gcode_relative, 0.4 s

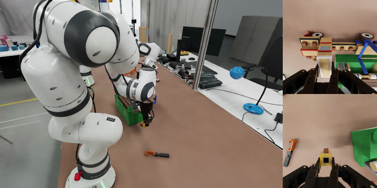R 310 -347 103, 0 0 -100, 3 100 0, 32. L 416 84 142, -49 -6 -87, 14 -99 -1, 32. Camera 53 -936 716, 30 79 -53, 93 -36 0

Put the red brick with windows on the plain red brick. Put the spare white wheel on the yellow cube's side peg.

T1 G91 G1 X0.0 Y0.0 Z0.0 A0.0 B0.0 C0.0 S0.4
T2 G91 G1 X-0.4 Y0.4 Z0.1 A0.0 B0.0 C0.0 S0.0
